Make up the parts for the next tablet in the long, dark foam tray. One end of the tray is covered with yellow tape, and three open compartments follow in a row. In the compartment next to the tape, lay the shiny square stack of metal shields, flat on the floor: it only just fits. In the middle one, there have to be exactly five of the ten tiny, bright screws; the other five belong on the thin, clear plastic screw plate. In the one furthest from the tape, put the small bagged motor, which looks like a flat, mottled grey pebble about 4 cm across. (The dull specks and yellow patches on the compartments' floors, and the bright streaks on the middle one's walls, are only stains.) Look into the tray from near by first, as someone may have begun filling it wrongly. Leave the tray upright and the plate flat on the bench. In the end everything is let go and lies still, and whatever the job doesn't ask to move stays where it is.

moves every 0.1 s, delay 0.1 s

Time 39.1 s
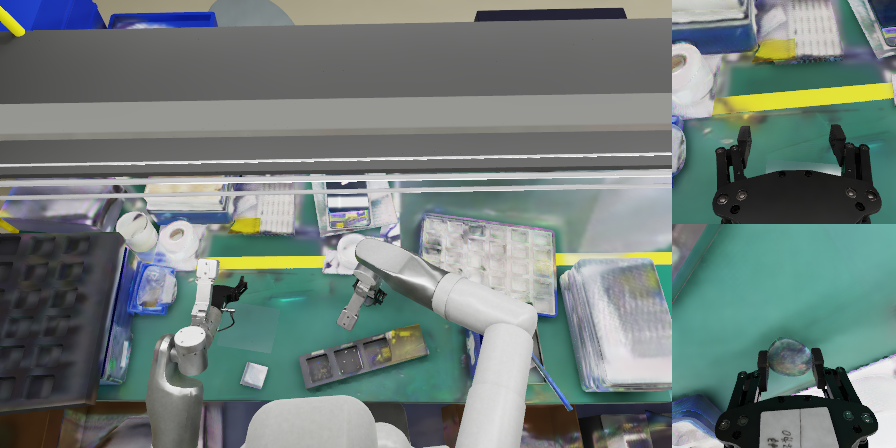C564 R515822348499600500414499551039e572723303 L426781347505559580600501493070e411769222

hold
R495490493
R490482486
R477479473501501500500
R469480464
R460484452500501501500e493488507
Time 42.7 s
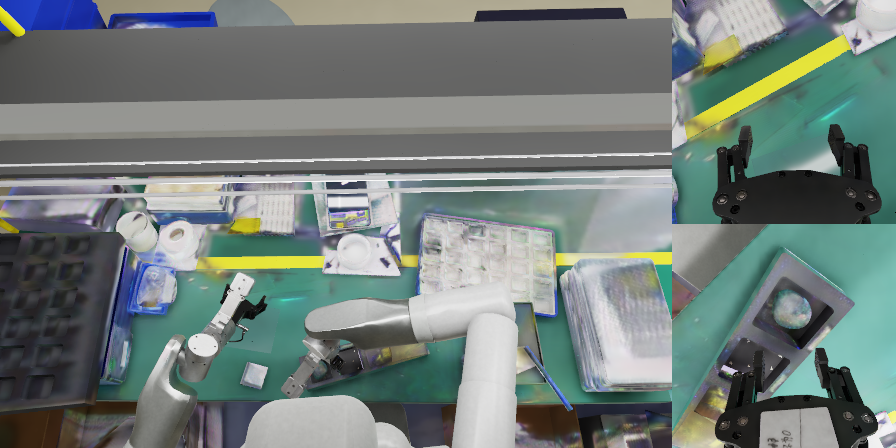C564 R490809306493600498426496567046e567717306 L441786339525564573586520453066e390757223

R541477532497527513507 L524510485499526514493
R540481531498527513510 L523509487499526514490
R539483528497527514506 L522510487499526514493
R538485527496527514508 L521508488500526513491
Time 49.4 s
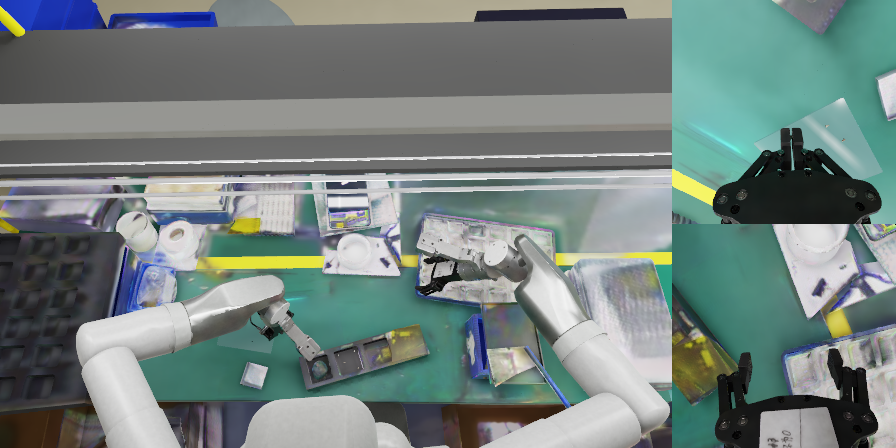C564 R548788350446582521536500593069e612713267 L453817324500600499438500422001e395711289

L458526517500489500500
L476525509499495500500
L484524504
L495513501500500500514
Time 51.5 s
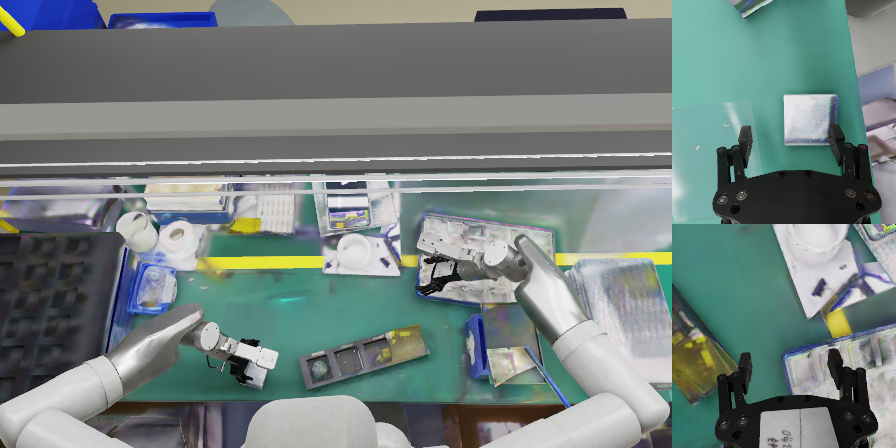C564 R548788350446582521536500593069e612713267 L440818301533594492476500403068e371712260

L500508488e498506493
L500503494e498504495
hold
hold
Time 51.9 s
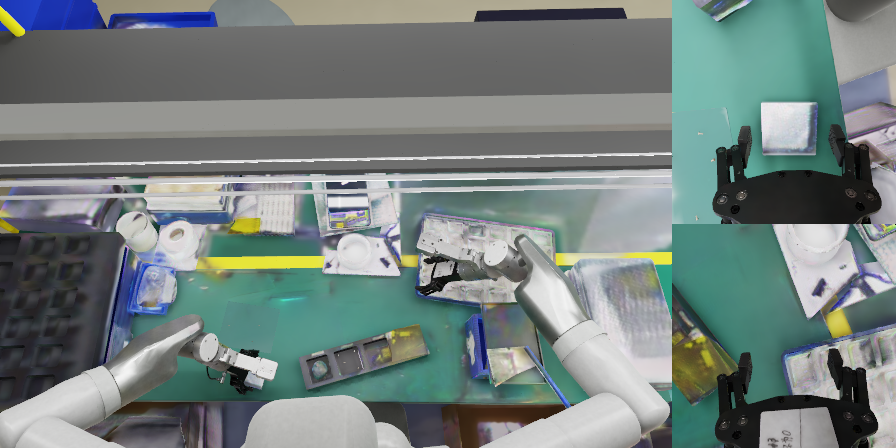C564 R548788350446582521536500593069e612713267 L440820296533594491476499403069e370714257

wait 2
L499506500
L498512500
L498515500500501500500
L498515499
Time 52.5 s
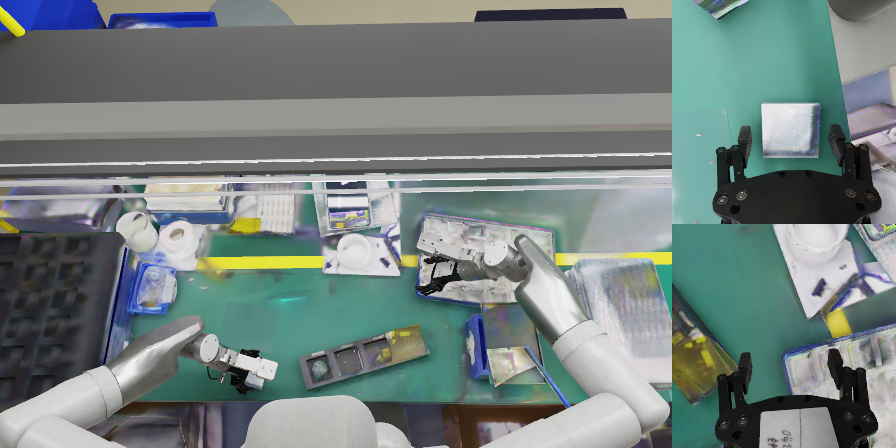C564 R548788350446582521536500593069e612713267 L440823296534594491476499403069e370715258

L498514499
L499513499
L500510499500501500491
L500507499500501500491
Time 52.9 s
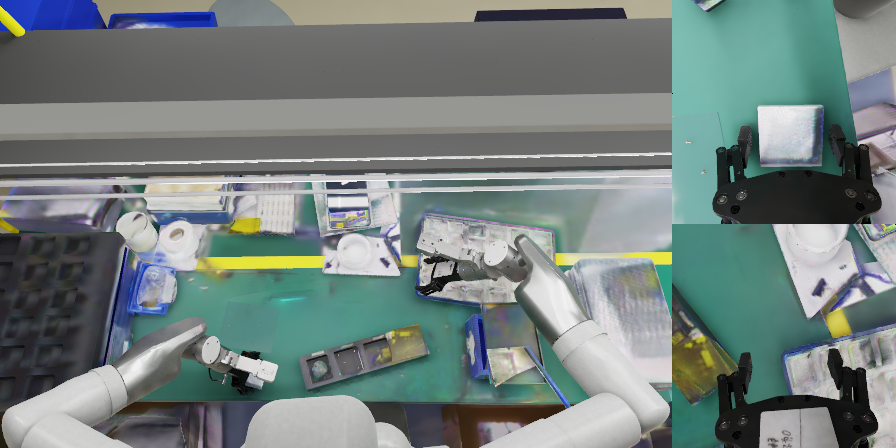C564 R548788350446582521536500593069e612713267 L439827296534594491475499403068e371717259

L499504499500500500475
L499503500500500500480
L499502500500500500487
L499501500500500500487
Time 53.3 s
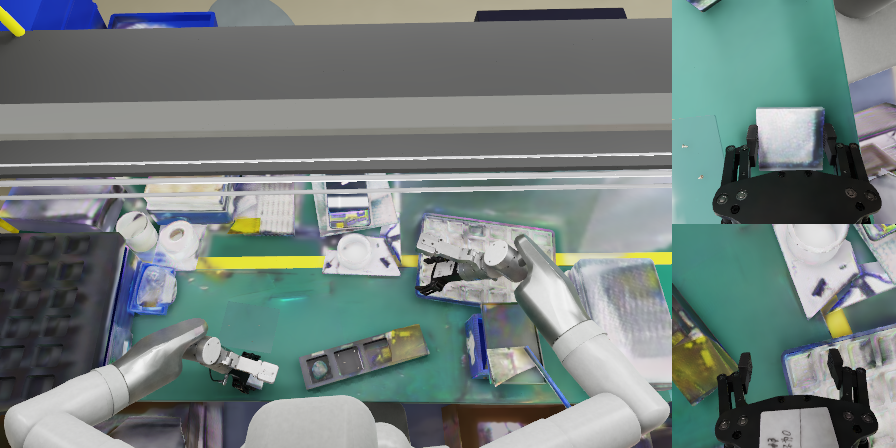C564 R548788350446582521536500593069e612713267 L439828296534594491475500403056e371717259

L499492500500500501487
L499482500
L501477501
L501478502
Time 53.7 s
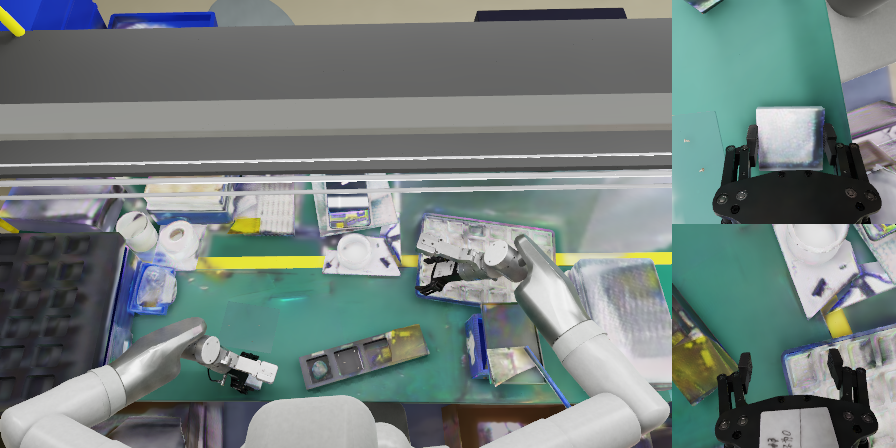C564 R548788350446582521536500593069e612713267 L439825295533594490475499403056e370716258

L501487502
L501494502
L500498501
hold
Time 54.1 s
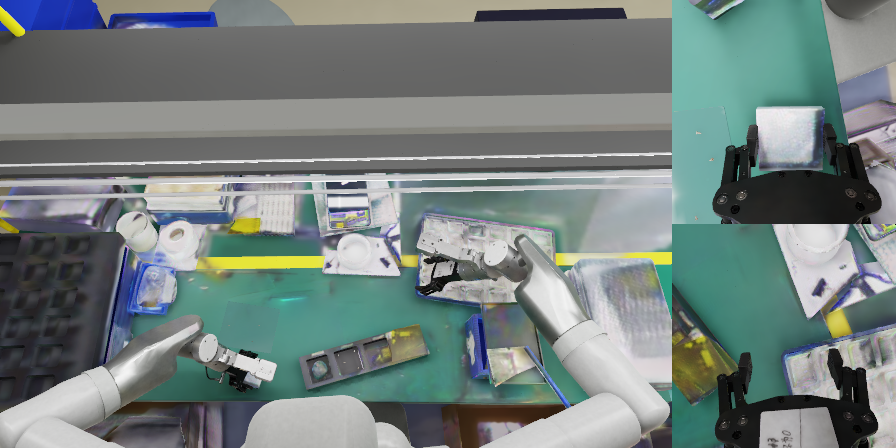C564 R548788350446582521536500593069e612713267 L439820296533594491475499403056e369713257

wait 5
L503487500500499499490
L506475500
L519466504501494497490
L530462505501490496490
L546469506501487494490
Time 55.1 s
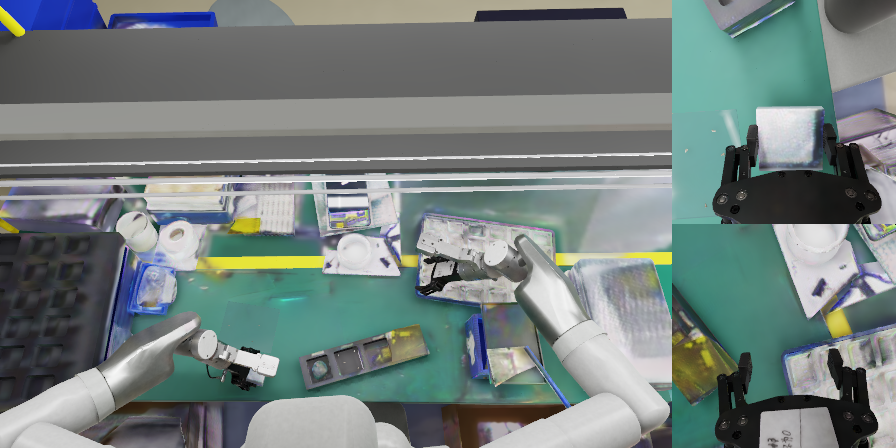C564 R548788350446582521536500593069e612713267 L444810296536593492481499402055e369712255

L558477508501485493490
L566489505500485492490
L568496504500484492490
L568505503499484492490e527547519
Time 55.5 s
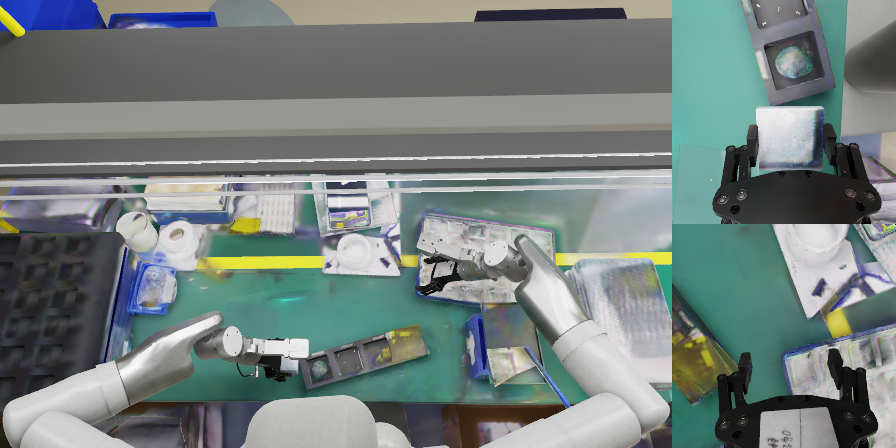C564 R548788350446582521536500593069e612713267 L467802301546589504505501400055e373717261

L569509502499486492490e533556515
L564514501499488493490
L558517500499491495490
L542518500499496497490
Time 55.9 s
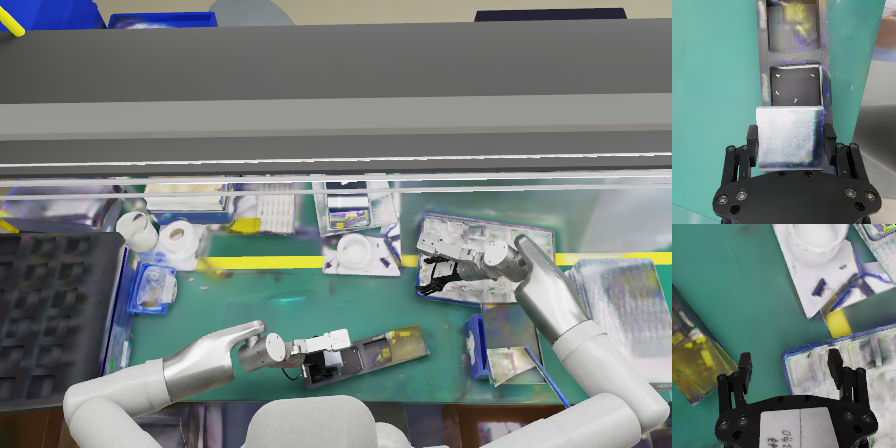C564 R548788350446582521536500593069e612713267 L492806304552584514525501403055e384735268

L529518500
L513512501
L504506498
L500503499
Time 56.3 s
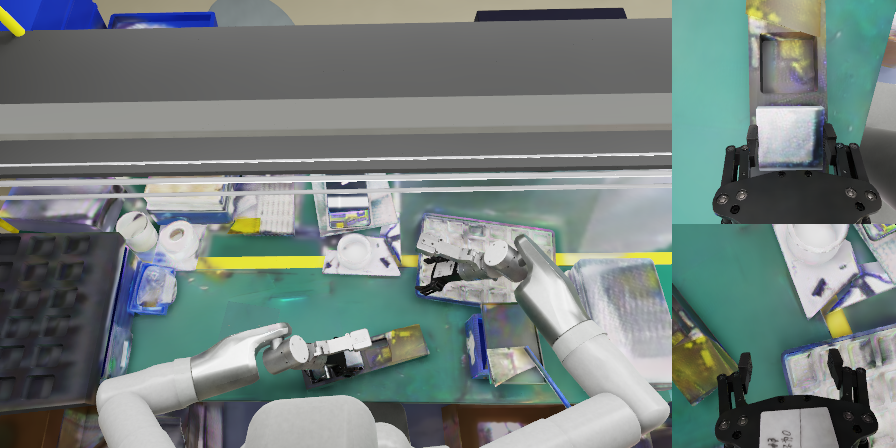C564 R548788350446582521536500593069e612713267 L502810305554583514527500404055e393743271

L499502500
L499502500
L500502499
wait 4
L510502503
L520503505
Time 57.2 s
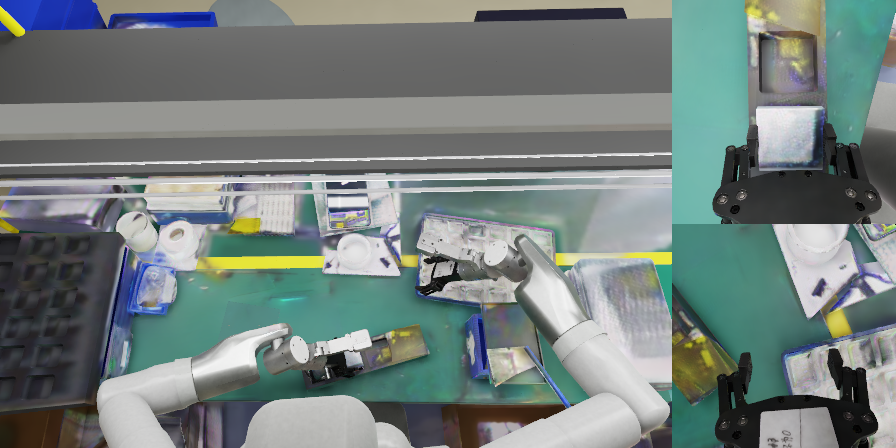C564 R548788350446582521536500593069e612713267 L502811305553583514527500404055e394743272

L532503506
L538503509
L535503508
L528503507
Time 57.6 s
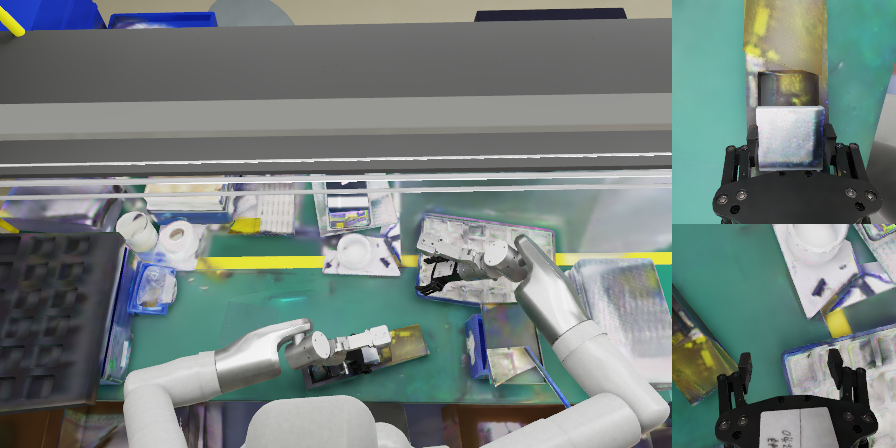C564 R548788350446582521536500593069e612713267 L514813308553583514526500404055e404747276

L517506505e516498510
L509507503e509496508
L502509502
L501510501
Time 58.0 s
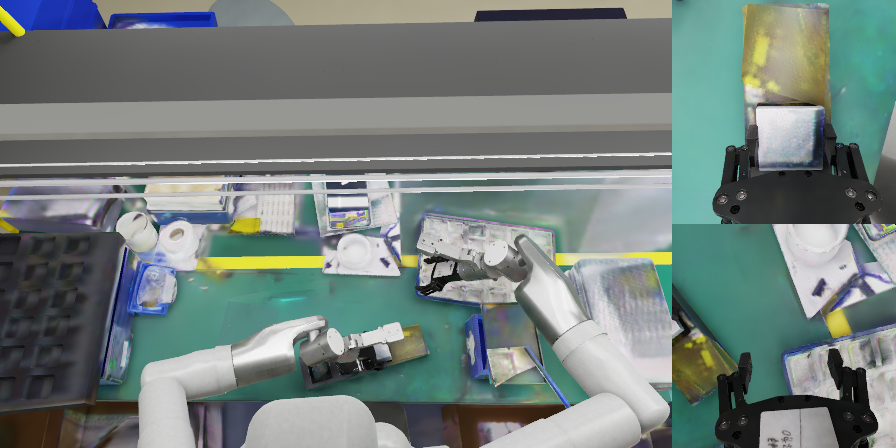C564 R548788350446582521536500593069e612713267 L520816310553583514527499404055e410748280

L500508500
L500506499
L501503499499501500514
L500502499499501500513
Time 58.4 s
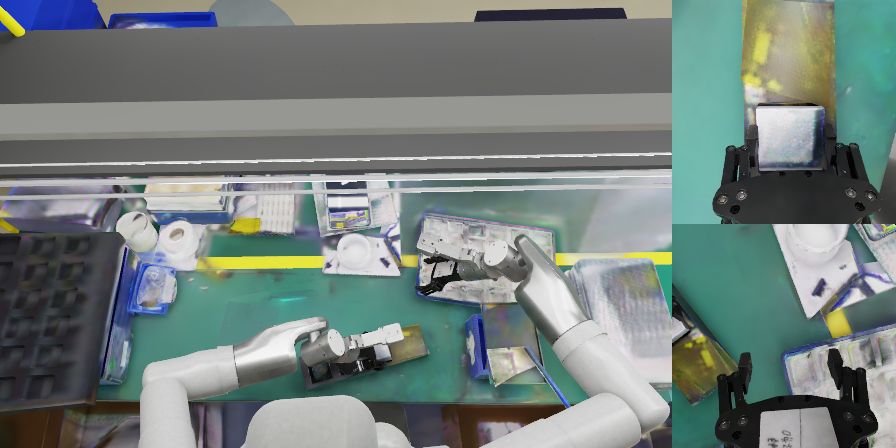C564 R548788350446582521536500593069e612713267 L520818310553583515527500404056e411748280

L500502499500500500511
L499502500
hold
hold
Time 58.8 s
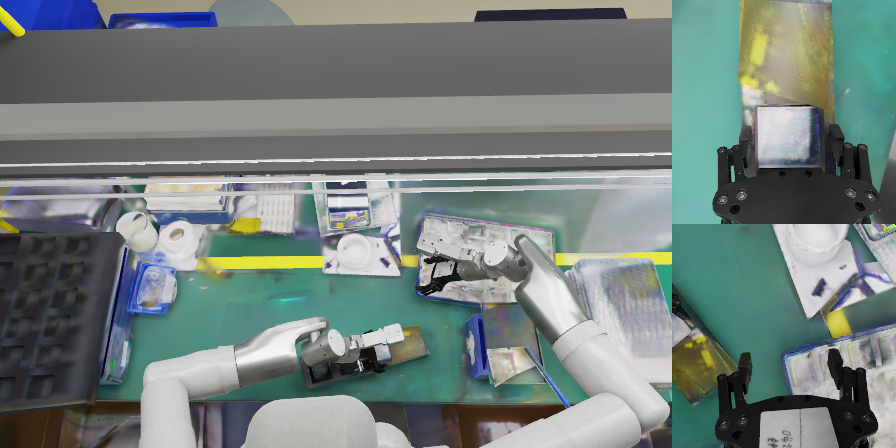C564 R548788350446582521536500593069e612713267 L521819310554583514526499404067e411748280

hold
L492490499500504505495
L486481497501509509495
L482481498502515514480
L480486497502519517482
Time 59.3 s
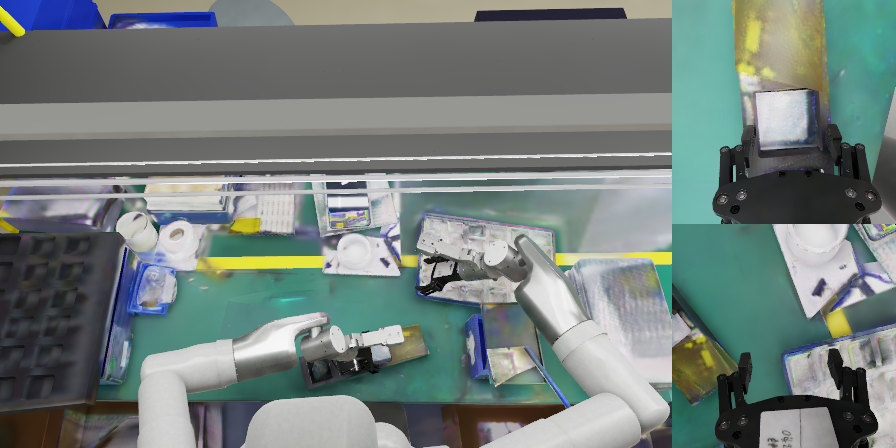C564 R548788350446582521536500593069e612713267 L516815308546588509518501402061e411743284

L479492498503520519472
L477496500503520520481e528443534
L476500499503521521474e535441529
L474502502504522521483
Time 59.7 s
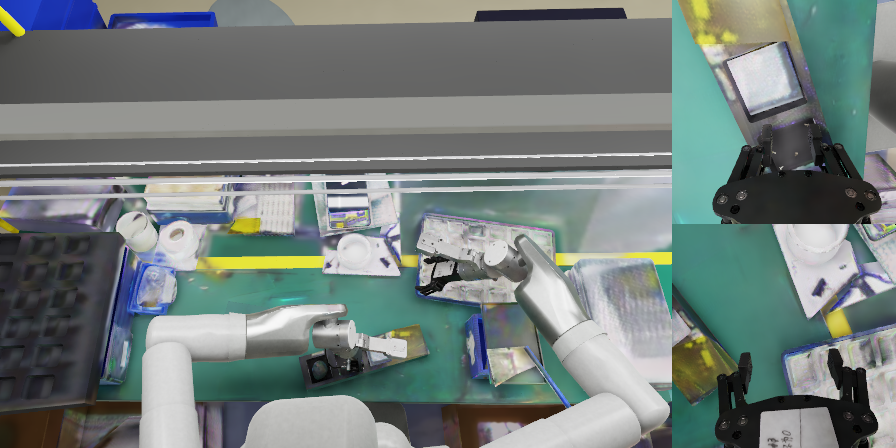C564 R548788350446582521536500593069e612713267 L507813305522597499489502401029e419725296

L476508499503518516488
L479513499503513512500
L487510499501506507500
L497503499
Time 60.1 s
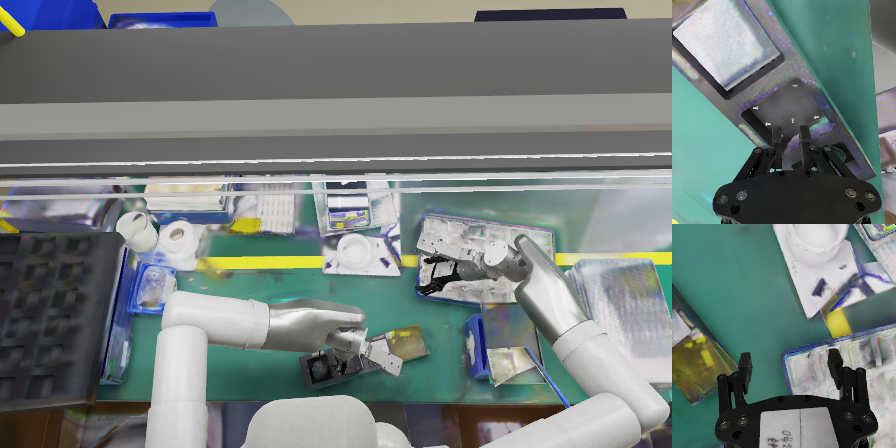C564 R548788350446582521536500593069e612713267 L498817304501600499468500405015e429712302

hold
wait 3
L500503499
L498507499
L498512499
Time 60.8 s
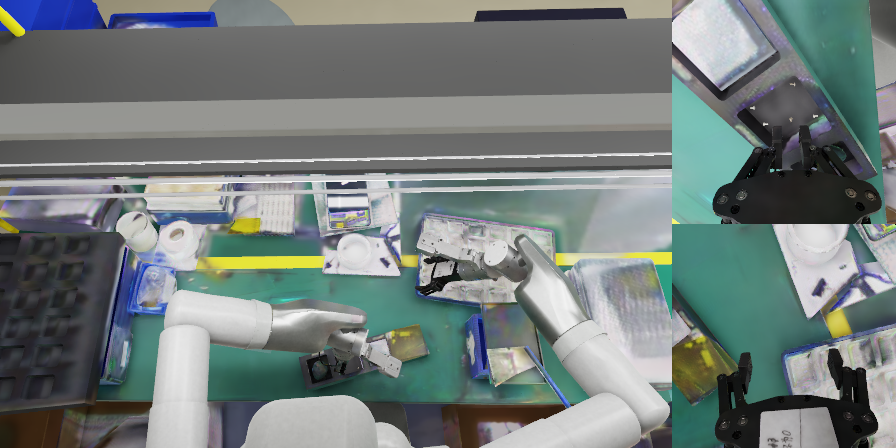C564 R548788350446582521536500593069e612713267 L498818304500600499467499406014e430712302

L499515500
L499514500
L500511499
L500508500
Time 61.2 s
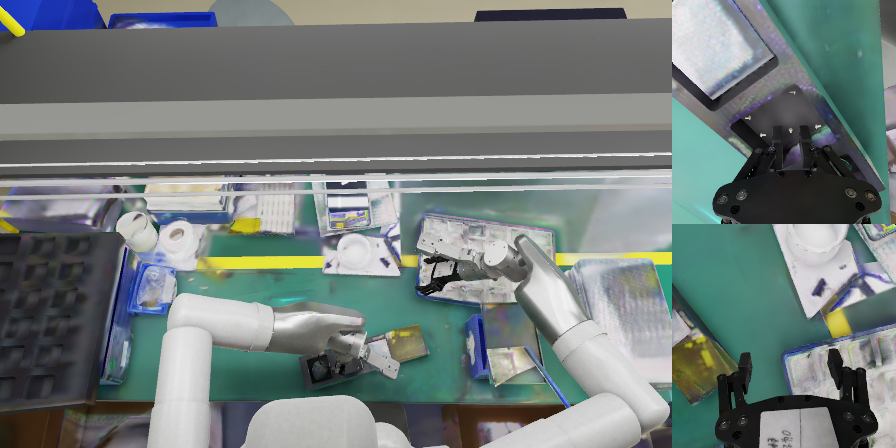C564 R548788350446582521536500593069e612713267 L497823304500600499467499406014e431715301

L501506500
L500505500500500500495
L500505500500500499495
L500505500500500499495
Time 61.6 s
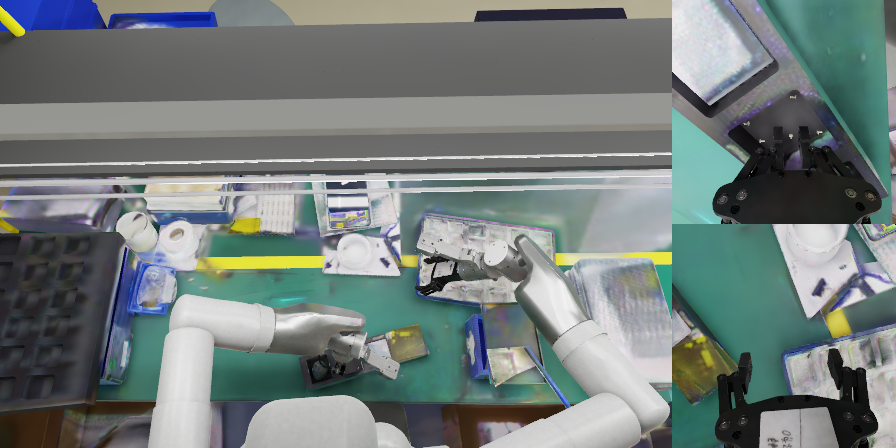C564 R548788350446582521536500593069e612713267 L497825304500600499467499406012e431716301

L500505500500500500495
L499504499500500500495
L499503499500500500495
L499493499
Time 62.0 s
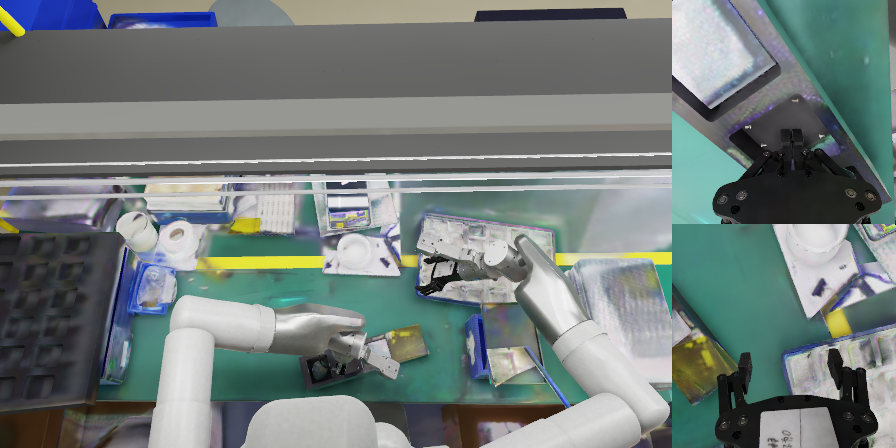C564 R548788350446582521536500593069e612713267 L498825304501600499467499406001e431717301

L499482499
L500477500
L501477501501500500508
L501486500
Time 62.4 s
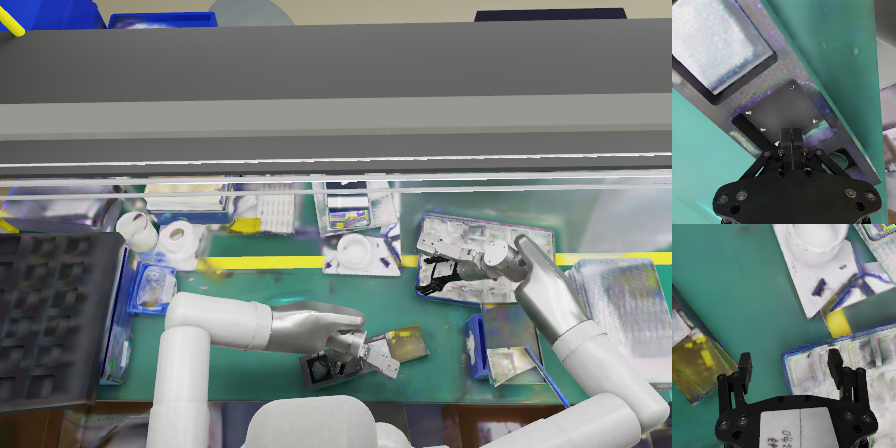C564 R548788350446582521536500593069e612713267 L497820304500600499467499405001e430714302

L502494500
hold
hold
L490493505
L479487510
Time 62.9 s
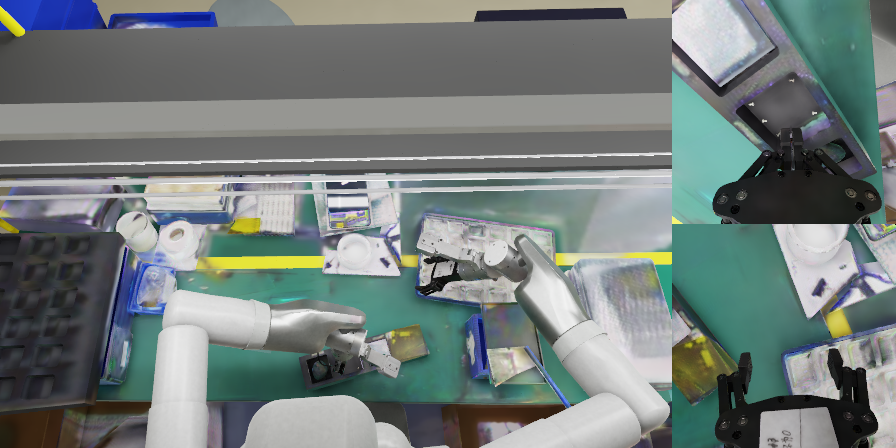C564 R548788350446582521536500593069e612713267 L497817304500600499467499406001e428711302

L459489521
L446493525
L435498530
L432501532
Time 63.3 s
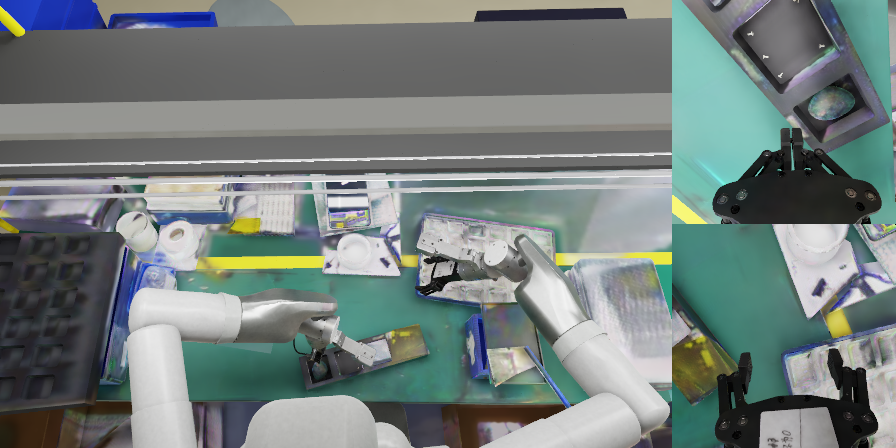C564 R548788350446582521536500593069e612713267 L480813311501600499467500406001e416703300

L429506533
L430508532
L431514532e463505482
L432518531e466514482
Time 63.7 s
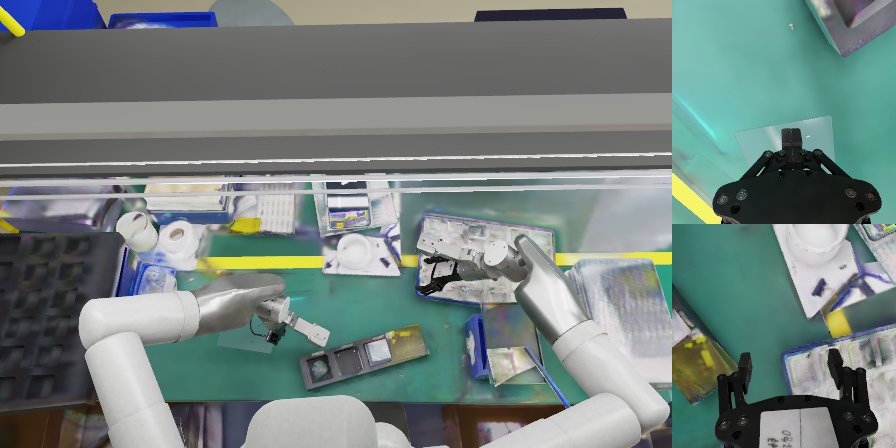C564 R548788350446582521536500593069e612713267 L453816323501600500466500406000e402698294

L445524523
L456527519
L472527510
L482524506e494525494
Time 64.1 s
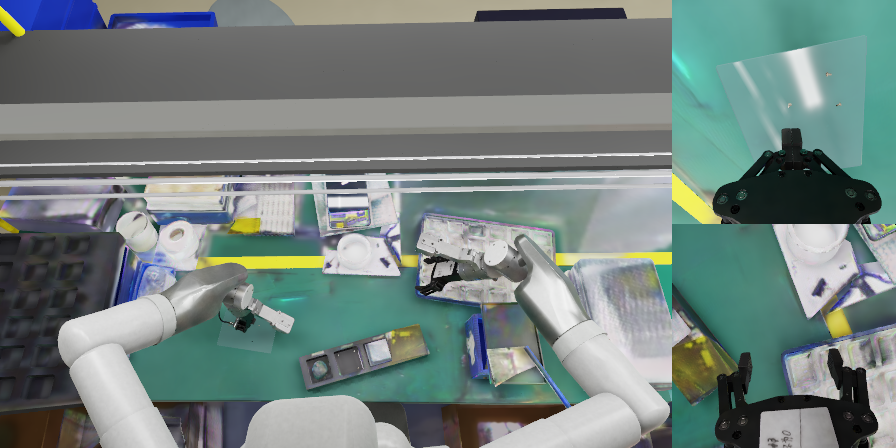C564 R548788350446582521536500593069e612713267 L433825332501600500467500406000e394703290

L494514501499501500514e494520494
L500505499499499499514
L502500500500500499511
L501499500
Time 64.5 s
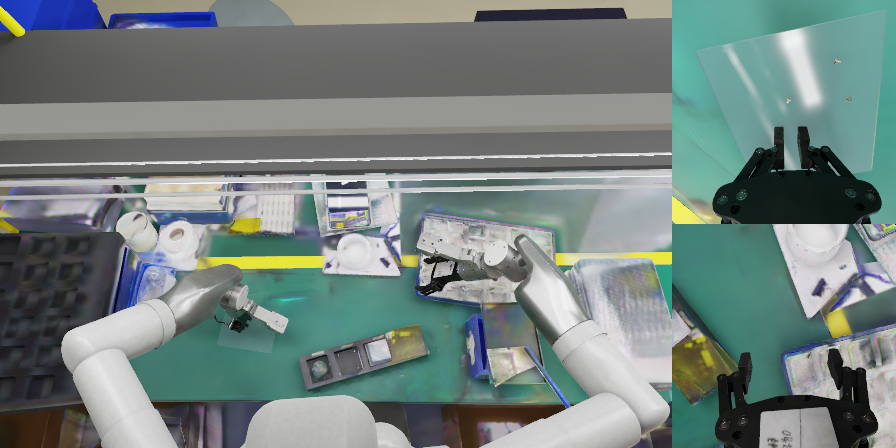C564 R548788350446582521536500593069e612713267 L430829332500600499467499406013e393709288

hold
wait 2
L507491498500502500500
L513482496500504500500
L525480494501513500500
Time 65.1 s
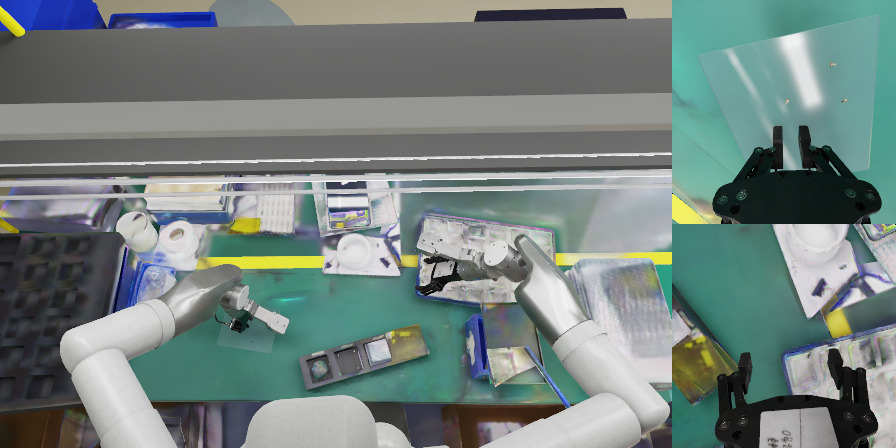C564 R548788350446582521536500593069e612713267 L432827331500600499465499406014e393708288

L533482492501521500500
L536487489499526500500e511496507
L533490490499527500500e511499507
L533493490500526499500
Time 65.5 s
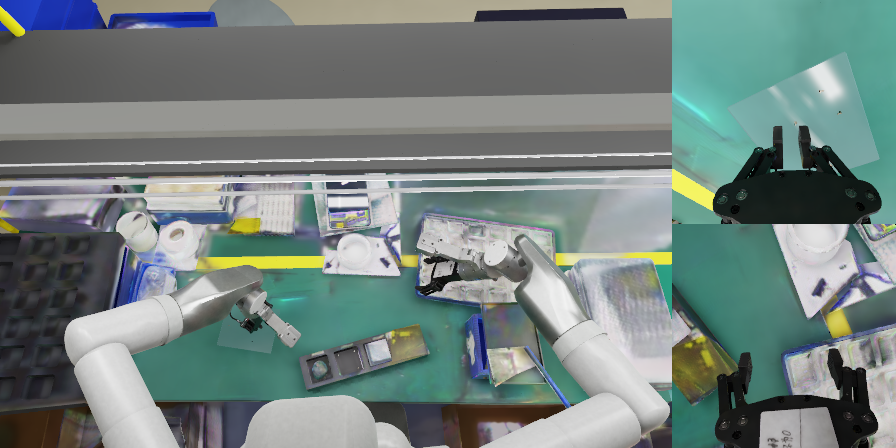C564 R548788350446582521536500593069e612713267 L444821329500600499439499421014e396704291

L533494489500526500500
L531495490500526500500
L532496490500526500500
L535498489500526501500e521504509
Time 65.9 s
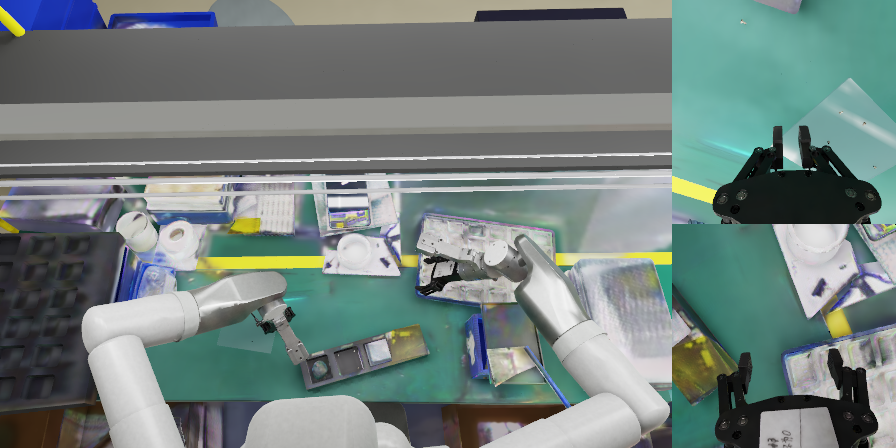C564 R548788350446582521536500593069e612713267 L457818325500600499414500449014e403703295

L539498488500526501500e524506509
L536501488499516499500
L529503492500507499500
L514503496
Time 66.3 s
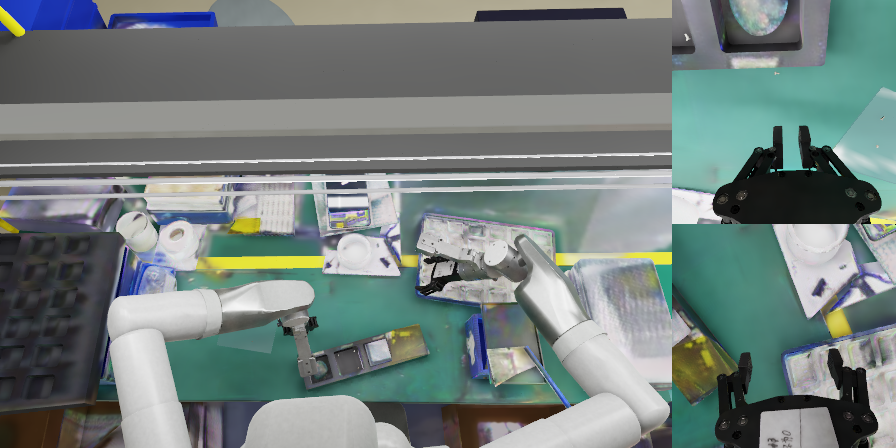C564 R548788350446582521536500593069e612713267 L471818322500600499403500475014e411704298

L505501498
hold
hold
L501508493
L502516485
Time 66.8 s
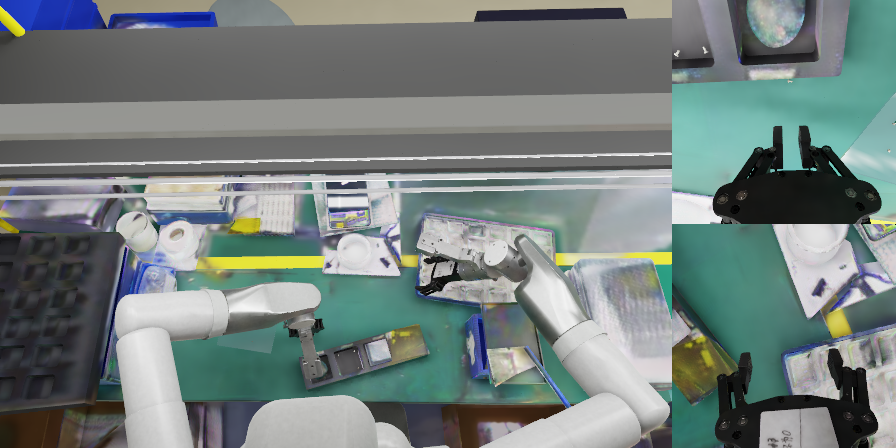C564 R548788350446582521536500593069e612713267 L473819321500600500403500476014e413706299

L503519478
L503518478
L502517487
L500517493
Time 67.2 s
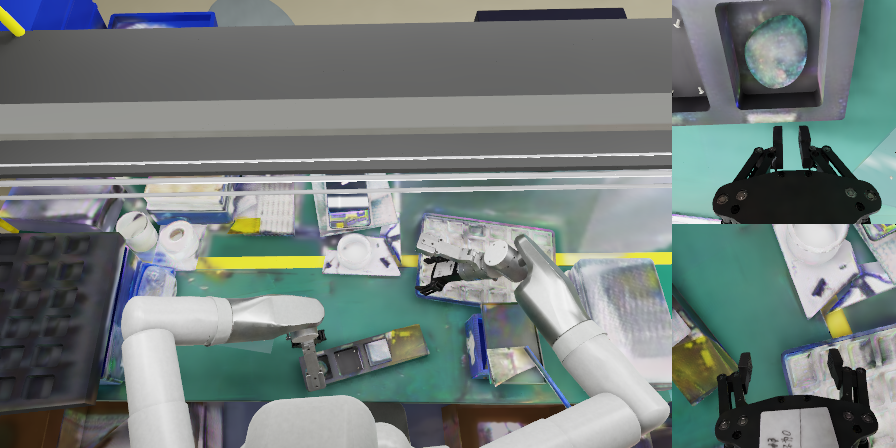C564 R548788350446582521536500593069e612713267 L475825315500600500403500476014e414709299

L499514499
L499512499
L500509500e499512498
L499507499e498511497
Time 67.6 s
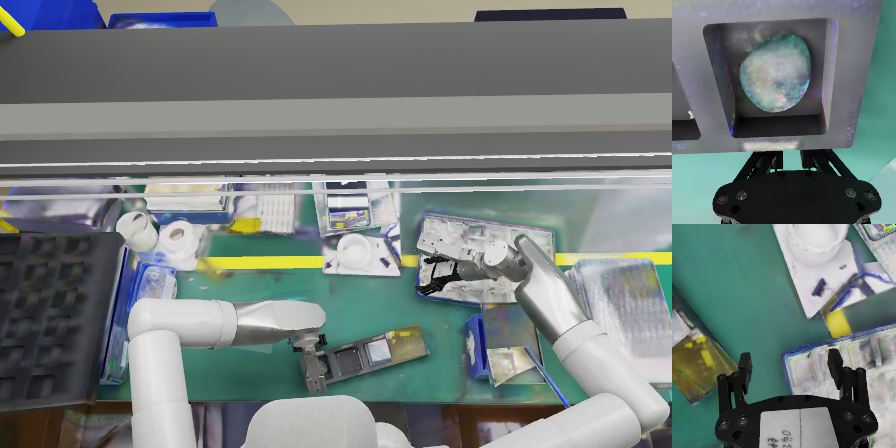C564 R548788350446582521536500593069e612713267 L475830314500600500403500477014e415713299

L500505499499499500495
L500506499499499500495
L500506499500500500495
L501506498500500500495
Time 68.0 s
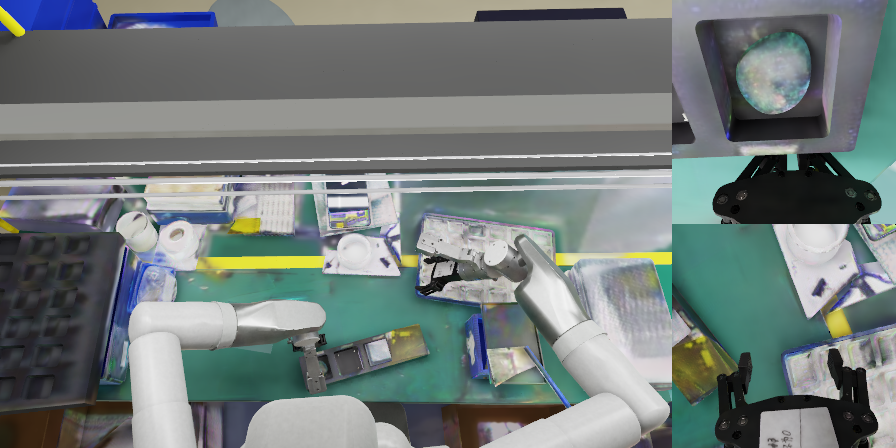C564 R548788350446582521536500593069e612713267 L475831314499600499403499476007e415715298

L500504498500500500495
L500503498
L499491498
L499480497
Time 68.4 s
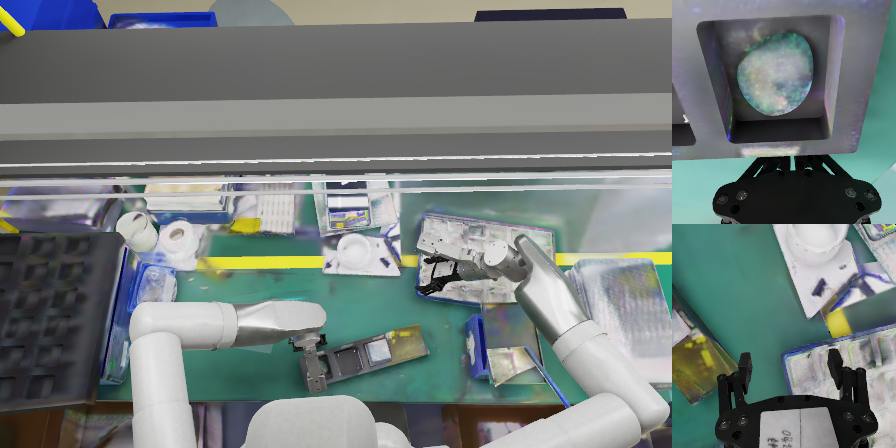C564 R548788350446582521536500593069e612713267 L475831314499600499403499476003e415715298

L500474500500500500508
L501475502
L501485501
L501494501
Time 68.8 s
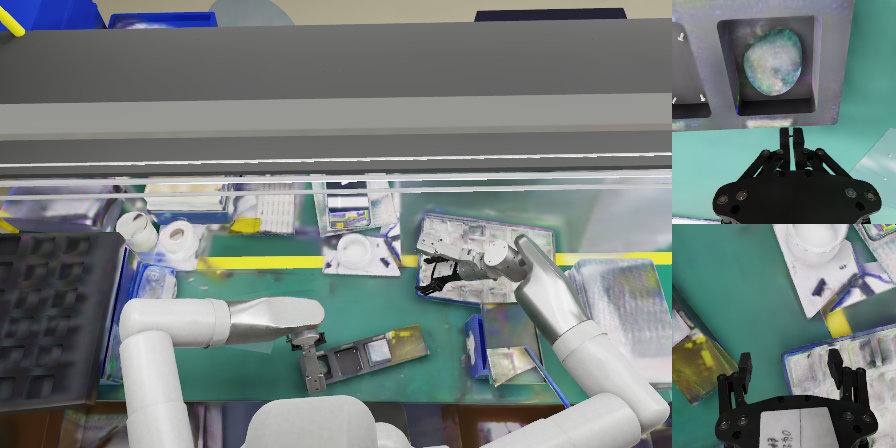C564 R548788350446582521536500593069e612713267 L475822313499600499403499476003e412710298

hold
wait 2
L489497505
L478495510
L462495518
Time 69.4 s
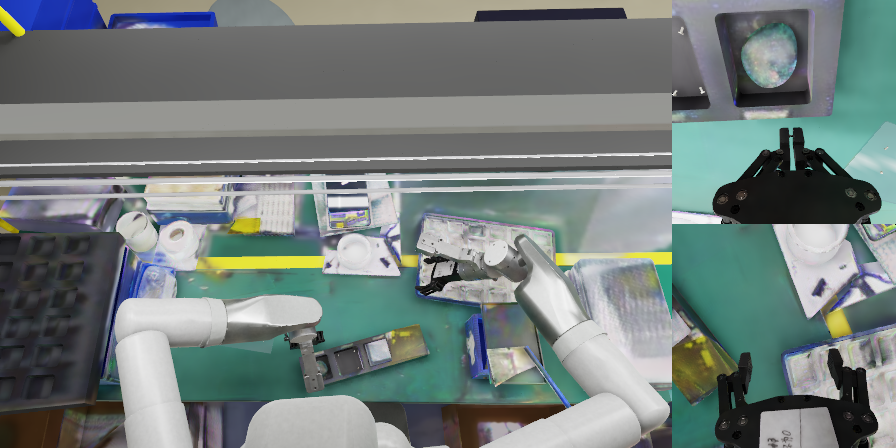C564 R548788350446582521536500593069e612713267 L472821314499600499403499476003e410708298

L453497521
L444500526
L440502528
L440507527e471503483
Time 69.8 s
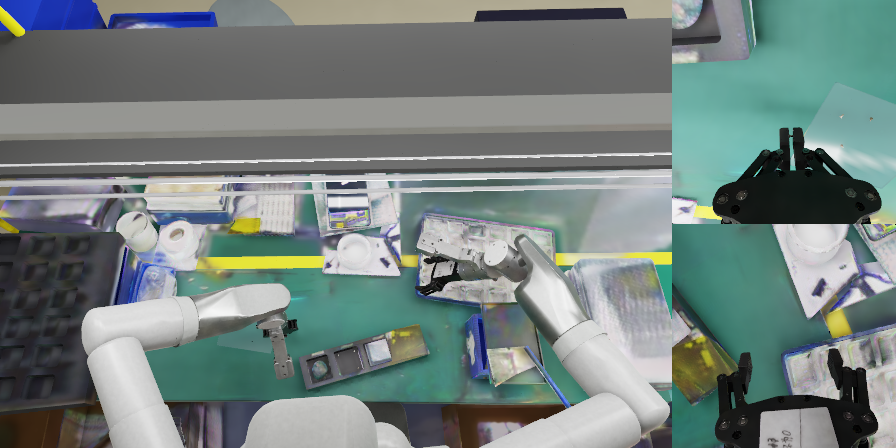C564 R548788350446582521536500593069e612713267 L454820322500600499403500477003e400705293

L443511526e475508484
L457516518
L468519514
L481520507
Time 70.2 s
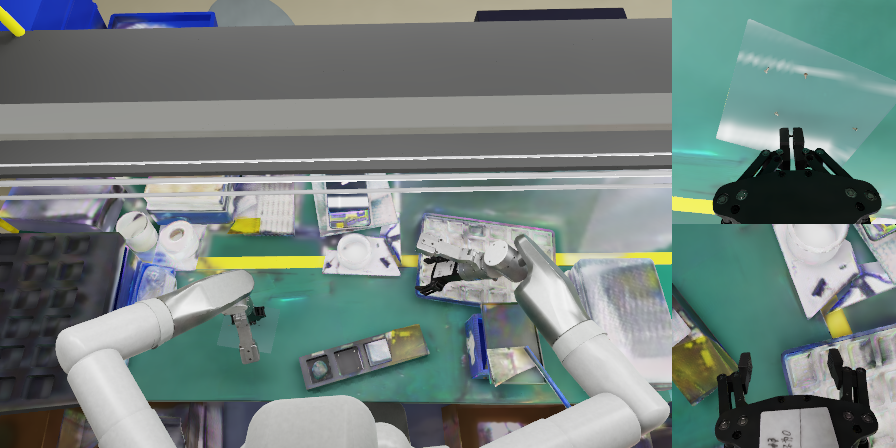C564 R548788350446582521536500593069e612713267 L434824331500600500403500476003e392707288

L488519503
L496510500500500500514e499511498
L498504499500500500511e497507497
L500500499500500499508
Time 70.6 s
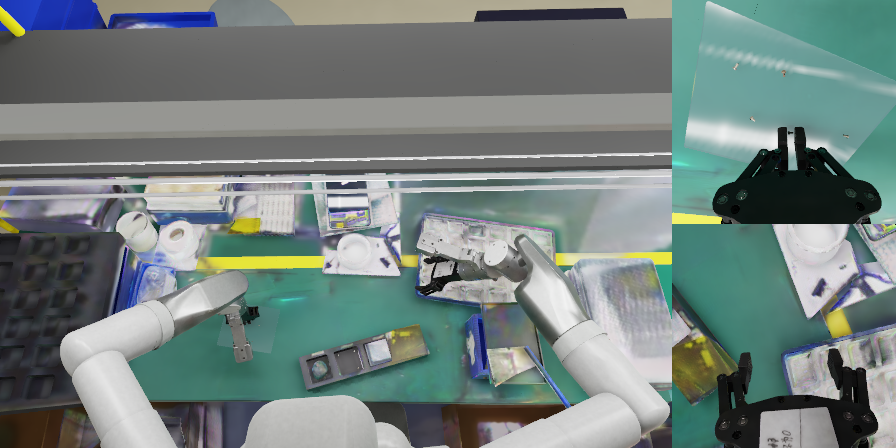C564 R548788350446582521536500593069e612713267 L430829332499600500403499476010e392710287

hold
hold
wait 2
L501488500
L500475501
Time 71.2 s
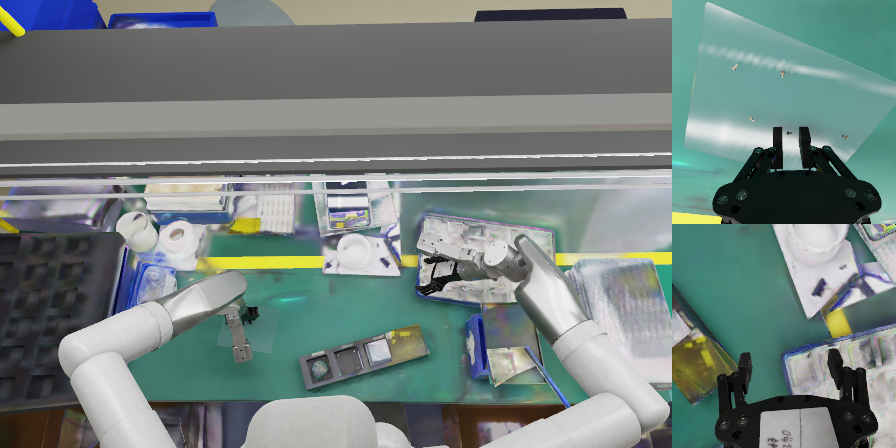C564 R548788350446582521536500593069e612713267 L430829332500600499403500476014e391710287

L499467505500500500515
L498467506500500500515
L498471506501500500525
L498474506501500500517
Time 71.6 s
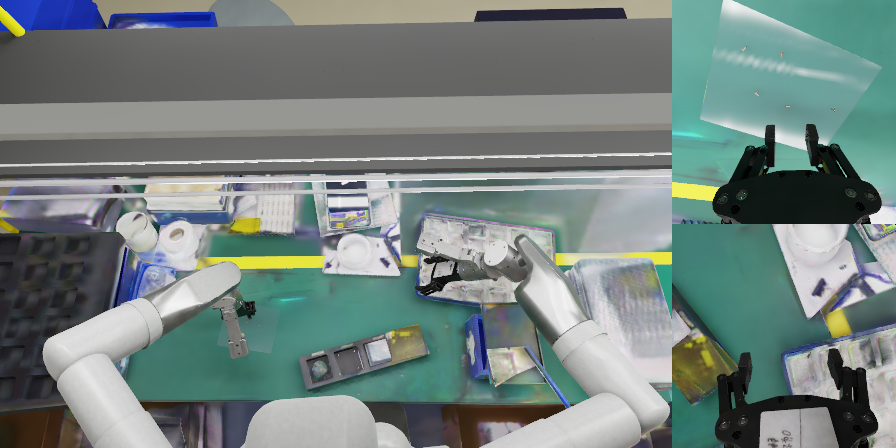C564 R548788350446582521536500593069e612713267 L429817333500600499403500476030e388704285

L498476506500500500526
L498476508500500500518
L497476509501500500522
L497476509501500500513
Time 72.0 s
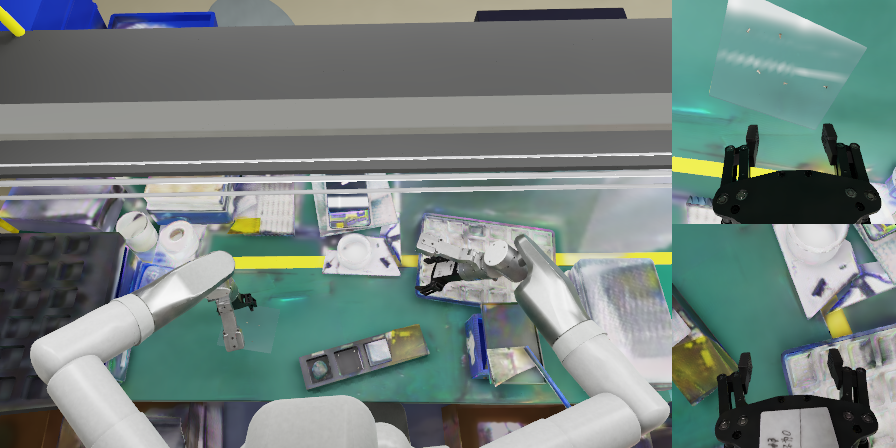C564 R548788350446582521536500593069e612713267 L429808335500600499403500476059e387699284

L498486505500500501508
L499495503e498502498
Le498504498
hold
